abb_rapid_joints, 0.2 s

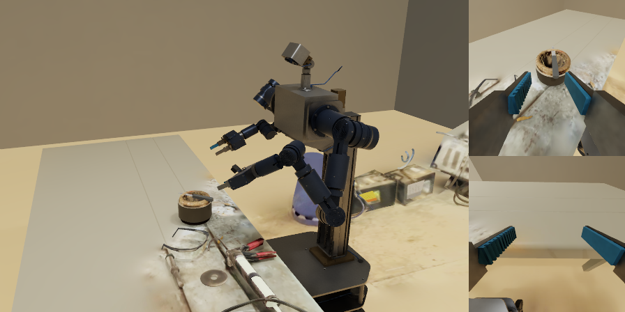R joints 45 -93 73 133 -37 -26 -155, 301 -424 97, 92 0 -39, 0 -100 2, 92. L joints -107 -73 111 -136 -39 83 3, 477 254 198, 56 -64 -53, -75 -66 -1, 45. Camera 951 1677 866, -32 -88 -34, -94 34 0
T_ROB_R: MoveAbsJ [45.1,-92.6,72.6,133.1,-37.4,-25.6,-155.2], vmax, fine, tool0;
T_ROB_R: g_MoveTo 91.7;
T_ROB_L: MoveAbsJ [-107.0,-73.0,110.5,-135.9,-38.7,83.1,2.6], vmax, fine, tool0;
T_ROB_L: g_MoveTo 44.5;

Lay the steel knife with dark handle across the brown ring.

Stop;
